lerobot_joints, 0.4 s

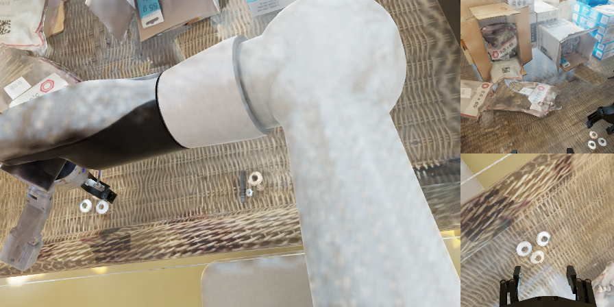R joints 83 -6 -100 -84 8 28 52, 298 220 50, 5 38 -92, 50 79 35, 63. L joints 78 36 -83 -125 -56 30 -51, 261 436 222, 75 -32 -58, -40 -92 0, 69. Camera 113 -215 711, 29 25 -92, -7 -96 -28
{"right_j1.pos": 83.4, "right_j2.pos": -5.8, "right_j3.pos": -100.5, "right_j4.pos": -84.3, "right_j5.pos": 8.3, "right_j6.pos": 28.1, "right_j7.pos": 52.3, "right_grip.pos": 91, "left_j1.pos": 78.1, "left_j2.pos": 35.6, "left_j3.pos": -83.0, "left_j4.pos": -125.2, "left_j5.pos": -55.6, "left_j6.pos": 30.3, "left_j7.pos": -50.7, "left_grip.pos": 100}

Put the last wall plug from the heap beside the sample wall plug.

{"right_j1.pos": 87.2, "right_j2.pos": -2.6, "right_j3.pos": -104.0, "right_j4.pos": -88.8, "right_j5.pos": 21.2, "right_j6.pos": 31.9, "right_j7.pos": 44.6, "right_grip.pos": 91, "left_j1.pos": 78.1, "left_j2.pos": 35.6, "left_j3.pos": -83.0, "left_j4.pos": -125.2, "left_j5.pos": -55.6, "left_j6.pos": 30.3, "left_j7.pos": -50.7, "left_grip.pos": 100}
